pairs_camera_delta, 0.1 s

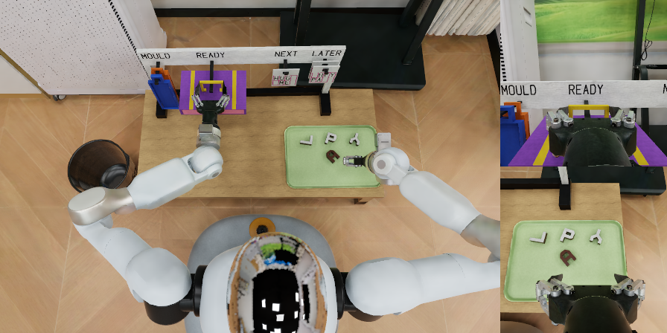R 394 -23 1287, 0 -6 100, 100 -1 0, 101. L -132 -288 1207, 0 -93 37, 100 0 -1, 80. Camera 1584, -1 -29 -96

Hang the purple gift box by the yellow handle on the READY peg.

R: position x=+0 y=+0 z=+0 rotation rx=+0.0 ry=+0.1 rz=+0.0 grip=+1 | L: position x=-2 y=-1 z=+9 rotation rx=-0.3 ry=-0.2 rz=-0.2 grip=-11
